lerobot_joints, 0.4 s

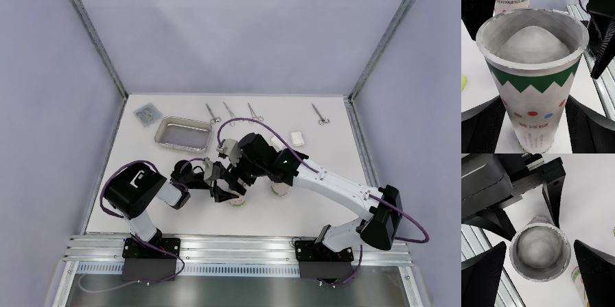R joints 55 81 72 -39 -7 -7, 198 6 200, 28 62 -74, 90 -43 -1, 80. L joints -34 98 20 79 59 0, 195 7 126, -3 -100 0, -100 3 1, 64. Camera -171 16 963, 52 1 -86, 1 -100 -1
{"right_j1.pos": 55.0, "right_j2.pos": 81.3, "right_j3.pos": 72.2, "right_j4.pos": -38.5, "right_j5.pos": -6.6, "right_j6.pos": -6.6, "right_grip.pos": 96, "left_j1.pos": -33.5, "left_j2.pos": 98.2, "left_j3.pos": 19.6, "left_j4.pos": 78.6, "left_j5.pos": 58.8, "left_j6.pos": -0.4, "left_grip.pos": 77}

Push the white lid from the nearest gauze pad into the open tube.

{"right_j1.pos": 55.2, "right_j2.pos": 81.4, "right_j3.pos": 72.9, "right_j4.pos": -38.7, "right_j5.pos": -6.3, "right_j6.pos": -6.6, "right_grip.pos": 96, "left_j1.pos": -33.9, "left_j2.pos": 97.7, "left_j3.pos": 19.8, "left_j4.pos": 77.0, "left_j5.pos": 59.3, "left_j6.pos": 0.0, "left_grip.pos": 60}
